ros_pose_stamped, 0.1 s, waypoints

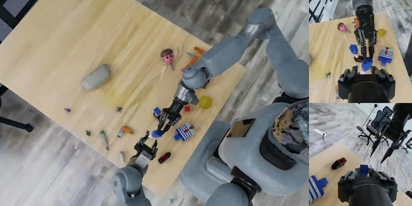R 322 131 156, 0 88 -48, 79 29 53, 24. L 336 175 193, 12 -63 -76, -99 1 -16, 38. Camera 251 250 1356, 14 -18 -97, -82 -57 -1
right_pose: {position: {x: 0.3218, y: 0.1306, z: 0.1564}, orientation: {x: -0.378, y: -0.772, z: -0.458, w: 0.228}}
right_gripper: {position: 0.0239}
left_pose: {position: {x: 0.3357, y: 0.1746, z: 0.1925}, orientation: {x: 0.643, y: -0.685, z: 0.290, w: 0.185}}
left_gripper: {position: 0.0381}

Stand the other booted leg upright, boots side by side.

right_pose: {position: {x: 0.3286, y: 0.1270, z: 0.1666}, orientation: {x: -0.467, y: -0.709, z: -0.449, w: 0.278}}
right_gripper: {position: 0.0000}
left_pose: {position: {x: 0.3356, y: 0.1750, z: 0.1922}, orientation: {x: 0.645, y: -0.684, z: 0.289, w: 0.183}}
left_gripper: {position: 0.0363}
